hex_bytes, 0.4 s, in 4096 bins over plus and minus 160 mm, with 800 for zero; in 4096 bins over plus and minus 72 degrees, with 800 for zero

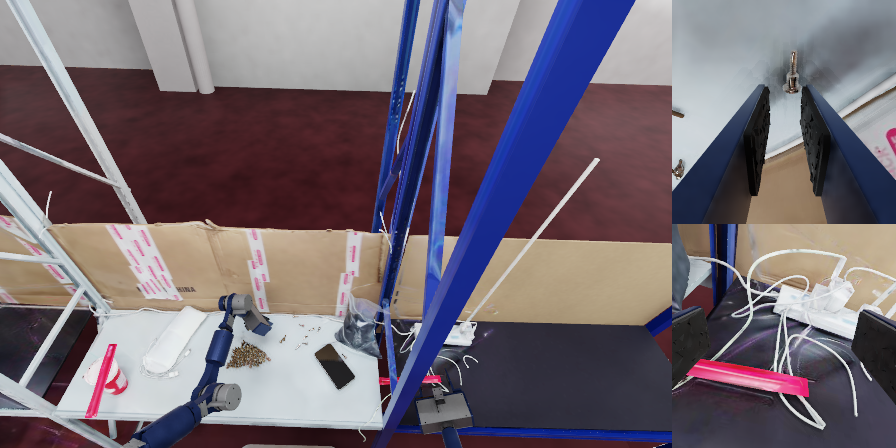R 349 1154 428, 2 37 93, 96 -27 9, 86. L -245 1256 671, 31 91 27, -66 0 75, 18. Camera 1281, 2 71 70, 100 -2 0

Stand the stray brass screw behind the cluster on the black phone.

80080080080080080000082F7FD8738057F880CB5E
